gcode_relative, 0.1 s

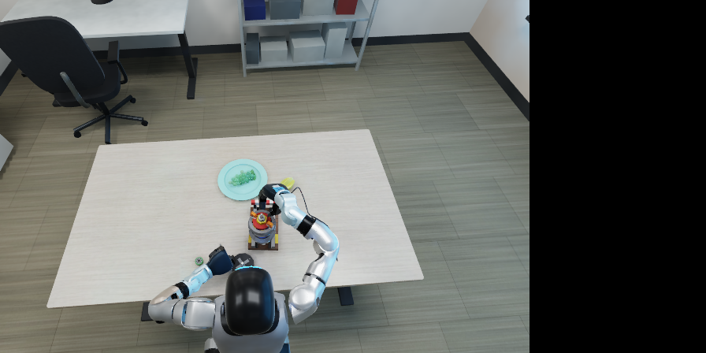R 348 -66 250, -43 59 -69, 88 45 -16, 31, tips -55 63 113, -52 101 120, -62 49 36. L 261 126 26, 61 10 -79, 15 -99 0, 28, tips 2 64 123, 2 100 130, 42 42 54. Camera -154 -32 1215, 56 -3 -83, -7 -100 -1

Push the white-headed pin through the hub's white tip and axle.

T1 G91 G1 X-0.9 Y0.7 Z0.0 A0.0 B0.0 C0.3 S27.5
T2 G91 G1 X-1.9 Y0.3 Z-2.2 A0.1 B0.3 C-0.1 S24.9
